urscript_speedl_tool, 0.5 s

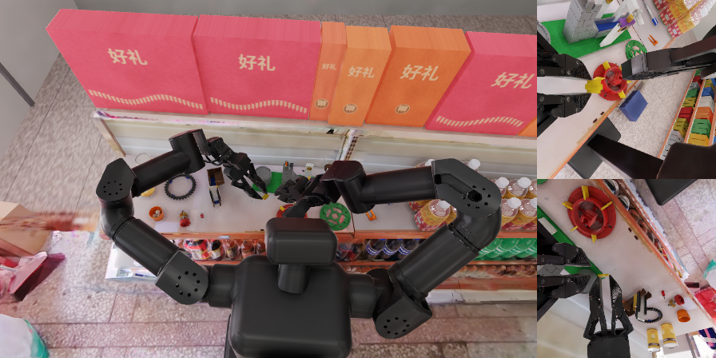R 49 934 516, -48 79 37, -62 -61 49, 12. L -18 981 544, 61 73 -32, -62 18 -76, 21. Camera 1088, 1 85 53, 100 -1 0

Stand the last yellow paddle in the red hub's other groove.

speedl(in_tool([0.053, 0.009, 0.042, -0.32, 0.23, -0.26]), a=5) # right
rq_move(224) # right
speedl(in_tool([0.000, 0.000, 0.000, 0.00, 0.00, 0.00]), a=5) # left
rq_move(230) # left
